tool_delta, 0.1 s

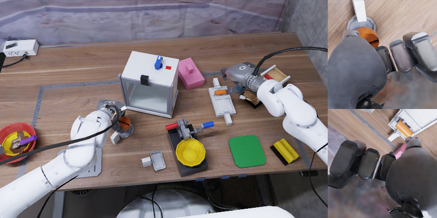R 246 771 602, -4 95 31, 14 31 -94, 37, tips -34 -134 249, -32 -181 250, -8 -135 152, 11 -139 143, 32 -146 135. L -159 820 459, 0 100 1, -12 -1 99, 50, tips -25 137 243, -24 197 242, 0 141 147, 18 145 139, 35 150 128. Camera 885, 0 84 54, 100 0 0

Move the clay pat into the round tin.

R500500500500500500503t500500500i500500500m500500500l500500500 L499501512500500500454r500500500
